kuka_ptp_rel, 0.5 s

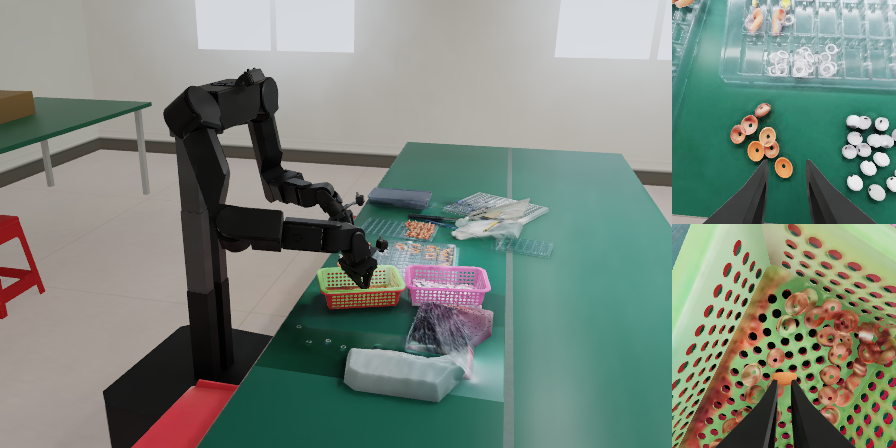R joints -38 25 40 -64 -36 35 66, 509 -181 38, 18 23 -96, 82 -58 2, 10. L joints 2 -18 -37 108 7 50 -67, 355 169 48, 55 9 -83, 18 -98 1, 28. Camera 989 -1731 815, -32 88 -34, 94 34 0

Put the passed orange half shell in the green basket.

R: PTP_REL {A1 0.00, A2 0.01, A3 -0.03, A4 0.01, A5 -0.02, A6 -0.04, A7 -0.05}
R: GRIP(5.2)
L: PTP_REL {A1 -0.10, A2 -0.13, A3 0.14, A4 0.18, A5 0.00, A6 -0.09, A7 -0.02}
L: GRIP(29.5)
